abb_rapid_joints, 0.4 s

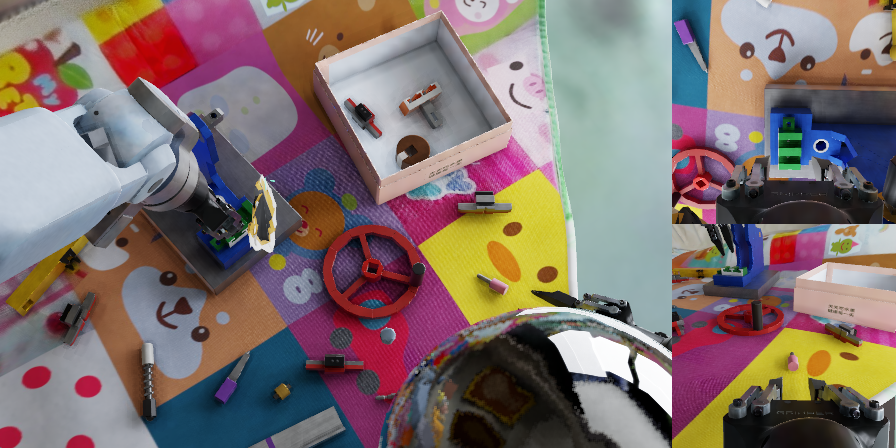R joints -128 29 33 112 35 27 0, 257 -271 18, 77 46 -44, 51 -86 0, 28. L joints -60 -72 116 -95 80 -27 -16, 483 40 107, 9 -27 -96, 95 32 0, 46. Camera 33 93 1113, 35 -15 -92, -40 -92 0
T_ROB_R: MoveAbsJ [-128.4,29.0,33.1,112.1,34.8,26.8,-0.2], vmax, fine, tool0;
T_ROB_R: g_MoveTo 28.3;
T_ROB_L: MoveAbsJ [-59.5,-71.7,116.2,-95.3,80.4,-26.8,-16.4], vmax, fine, tool0;
T_ROB_L: g_MoveTo 46.1;

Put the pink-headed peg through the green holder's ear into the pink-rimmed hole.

T_ROB_R: MoveAbsJ [-123.1,30.1,30.7,112.8,34.8,23.0,-0.5], vmax, fine, tool0;
T_ROB_R: g_MoveTo 28.8;
T_ROB_L: g_MoveTo 47.2;
